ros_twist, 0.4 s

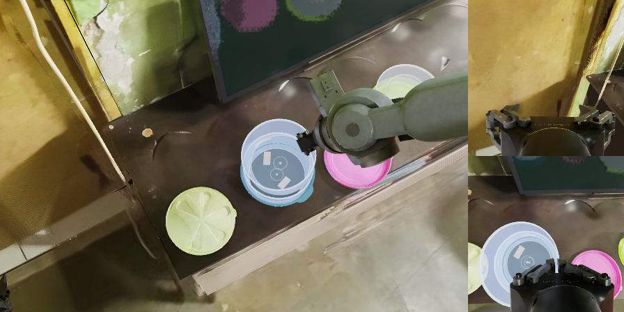R 423 -282 156, 35 -5 -93, 0 -100 6, 6. L 419 346 228, 78 -21 -58, -26 -97 0, 102. Camera 108 32 1093, 34 -17 -92, -44 -90 0

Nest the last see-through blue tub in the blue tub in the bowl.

right_twist: {linear: {x: 0.001, y: 0.010, z: -0.014}, angular: {x: 0.04, y: 0.01, z: 0.00}}
right_gripper: {position: 0.000}
left_twist: {linear: {x: 0.000, y: 0.000, z: 0.000}, angular: {x: 0.00, y: 0.00, z: 0.00}}
left_gripper: {position: 0.102}
